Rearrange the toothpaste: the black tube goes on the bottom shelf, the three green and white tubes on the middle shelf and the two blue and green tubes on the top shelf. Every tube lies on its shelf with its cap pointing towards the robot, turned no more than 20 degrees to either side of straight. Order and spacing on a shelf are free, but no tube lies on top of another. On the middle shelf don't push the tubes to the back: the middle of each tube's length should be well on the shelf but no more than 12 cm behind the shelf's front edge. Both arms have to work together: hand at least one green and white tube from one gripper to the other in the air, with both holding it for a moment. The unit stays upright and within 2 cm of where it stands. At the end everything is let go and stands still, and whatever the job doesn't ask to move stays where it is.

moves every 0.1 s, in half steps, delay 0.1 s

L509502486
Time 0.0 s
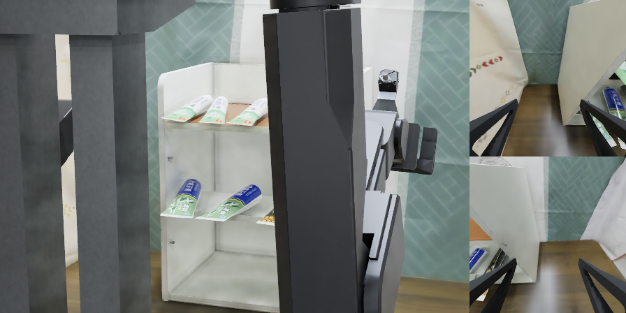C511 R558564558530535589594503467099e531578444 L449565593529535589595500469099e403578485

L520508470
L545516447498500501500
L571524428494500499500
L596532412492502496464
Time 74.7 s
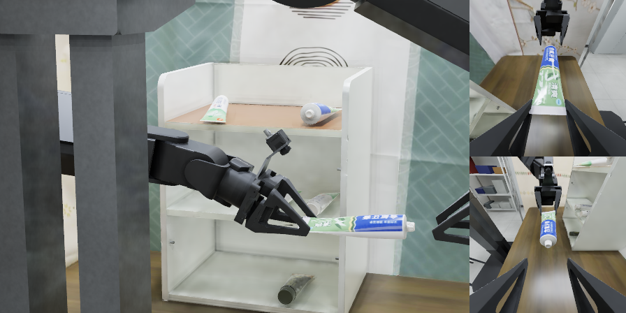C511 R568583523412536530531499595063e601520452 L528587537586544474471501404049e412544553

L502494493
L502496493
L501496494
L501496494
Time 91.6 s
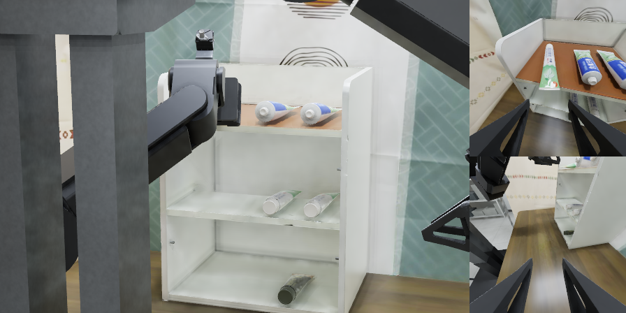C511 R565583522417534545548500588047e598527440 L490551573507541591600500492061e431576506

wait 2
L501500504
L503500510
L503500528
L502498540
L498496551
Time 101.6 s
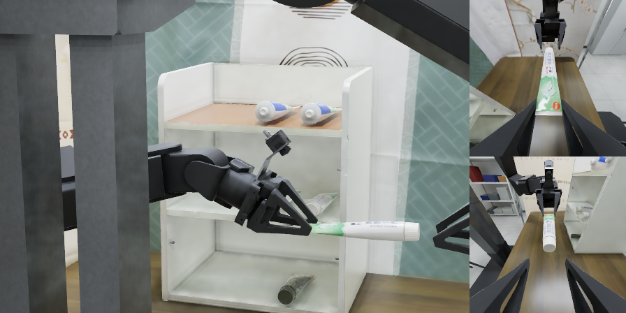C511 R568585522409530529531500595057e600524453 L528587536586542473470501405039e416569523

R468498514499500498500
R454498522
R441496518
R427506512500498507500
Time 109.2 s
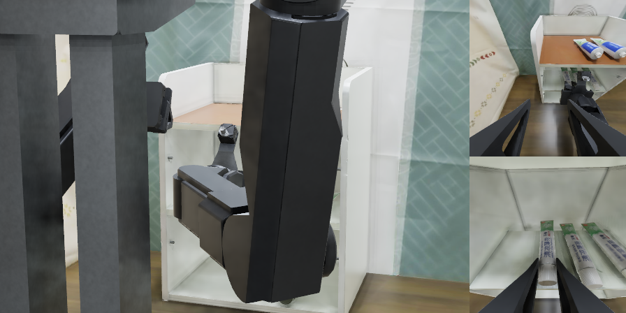C511 R501588589529532590595501469026e519575479 L468552560528542586595500470058e415579471

R499512496e510498507
R499510496e510498507
hold
R500504500
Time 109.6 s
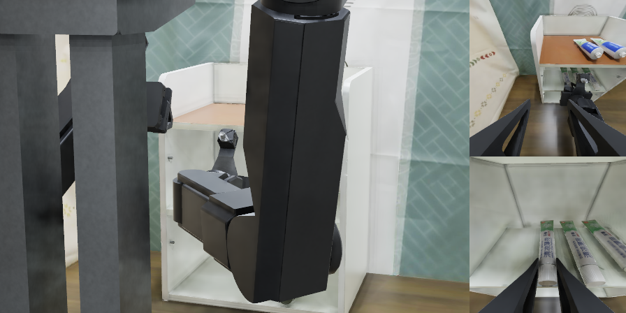C511 R501590589529532590595500469026e521575480 L468552560528542586595500470058e415579471

R499504498498502501517
R499504498498502501517
R497504500498500501516
hold
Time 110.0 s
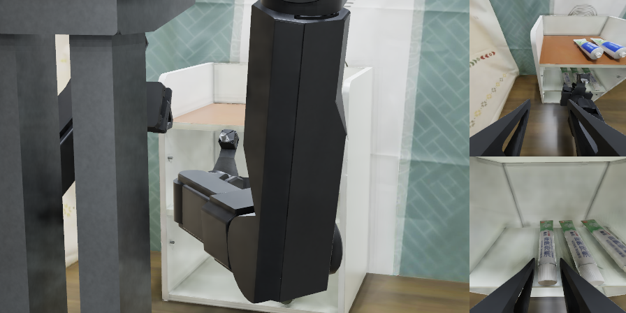C511 R502590589529532590595500469040e521575479 L468552560528542586595500470058e415579471

hold
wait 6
R497500490
R493500480
R484496457
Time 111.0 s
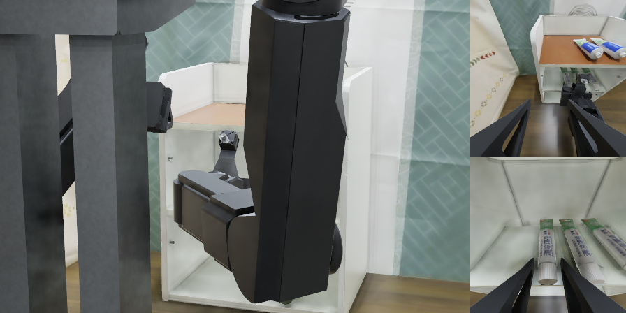C511 R502591588529533590595500469041e521575479 L468552560528542586595500470058e415579471

R479498438
R474500417e512514446
R476496413e515512447
R476480423
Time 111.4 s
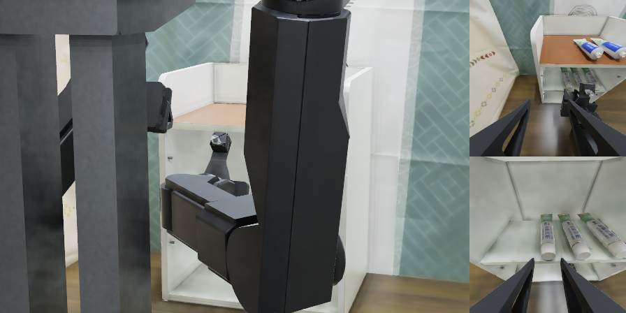C511 R498590579530534589595500468041e521576473 L468552560528542586595500470058e415579471

R475480426
R479488441
R486494453
R497496472
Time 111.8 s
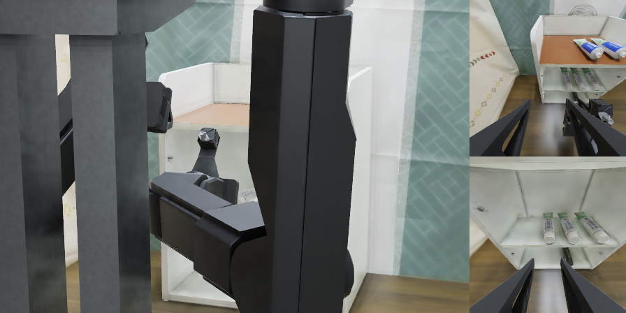C511 R494586568529533590595500469041e522578466 L468552560528542586595500470058e415579471

R500502480e508500491
R501506484e508500494
R500504490
R501500492
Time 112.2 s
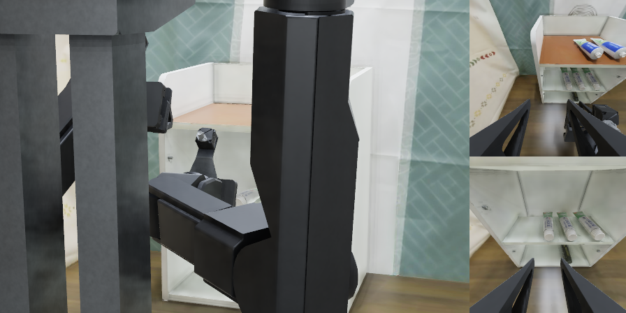C511 R494586566529533590595500469041e522578465 L468552560528542586595500470058e415579471

R501500492
R501500494
R501504494
R499504496
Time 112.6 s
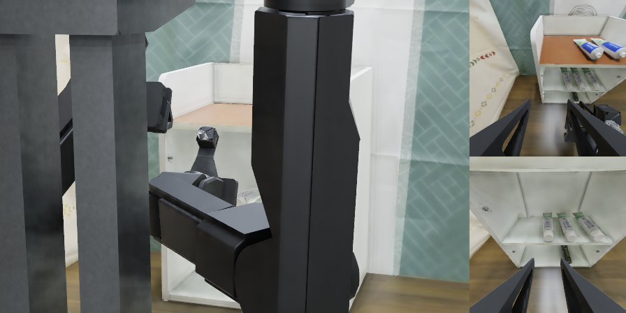C511 R494586566529532590595500469041e523578465 L468552560528542586595500470058e415579471

R499502496
R499502496
hold
hold
hold
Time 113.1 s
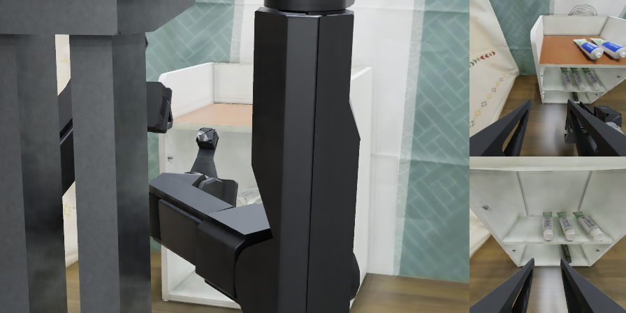C511 R494586565529533590595500469041e523578465 L468552560528542586595500470058e415579471

hold
hold
hold
hold
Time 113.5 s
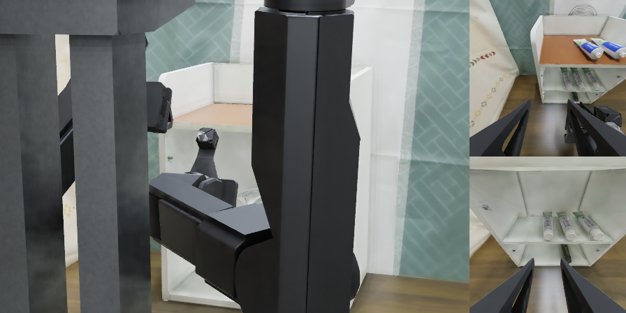C511 R494586565529533590595500469041e523578465 L468552560528542586595500470058e415579471

hold
hold
hold
hold
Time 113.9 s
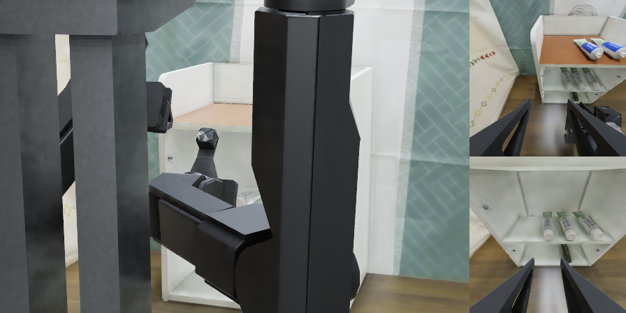C511 R494586565529533590595500469041e523578465 L468552560528542586595500470058e415579471

hold
hold
hold
hold
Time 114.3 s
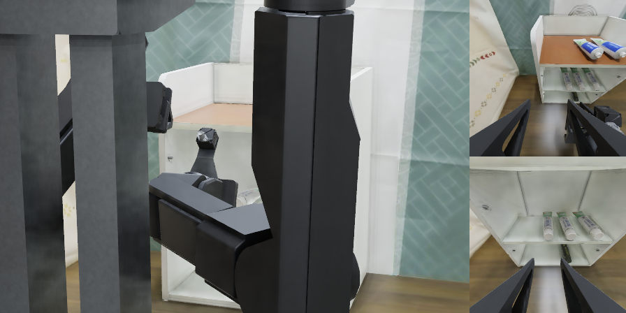C511 R494586565529533590595500469041e523578465 L468552560528542586595500470058e415579471

done
